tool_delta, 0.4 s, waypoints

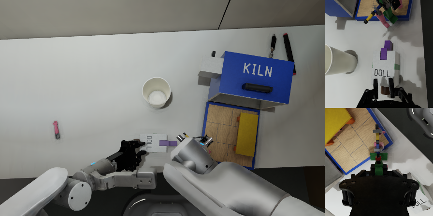R 97 750 31, 15 98 15, -71 21 -68, 14. L -72 764 27, 54 75 39, 11 39 -91, 21. Camera 866, -1 98 19, 100 1 0

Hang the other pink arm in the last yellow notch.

R499499500504500499486 L426472453484476553499
